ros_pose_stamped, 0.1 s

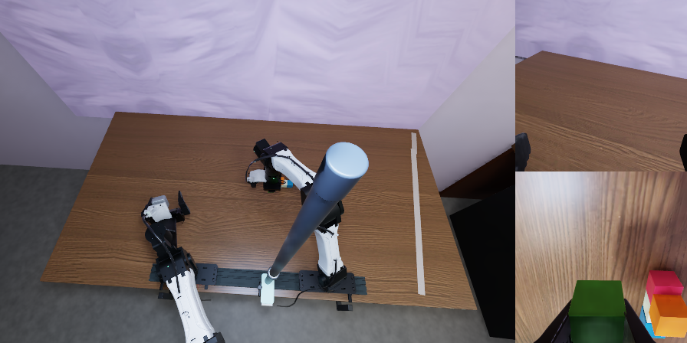R 341 -36 85, -4 -3 -100, 100 2 -4, 24. L 223 336 206, 95 29 -11, 29 -95 7, 96. Camera -100 18 1009, 49 1 -87, 5 -100 2
right_pose: {position: {x: 0.3414, y: -0.0364, z: 0.0848}, orientation: {x: -0.699, y: -0.715, z: 0.025, w: 0.004}}
right_gripper: {position: 0.0244}
left_pose: {position: {x: 0.2226, y: 0.3358, z: 0.2061}, orientation: {x: -0.734, y: -0.134, z: -0.661, w: 0.074}}
left_gripper: {position: 0.0960}

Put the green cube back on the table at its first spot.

right_pose: {position: {x: 0.3212, y: -0.0065, z: 0.0941}, orientation: {x: -0.704, y: -0.711, z: 0.006, w: 0.003}}
right_gripper: {position: 0.0000}
left_pose: {position: {x: 0.2226, y: 0.3358, z: 0.2059}, orientation: {x: -0.734, y: -0.134, z: -0.661, w: 0.074}}
left_gripper: {position: 0.0962}
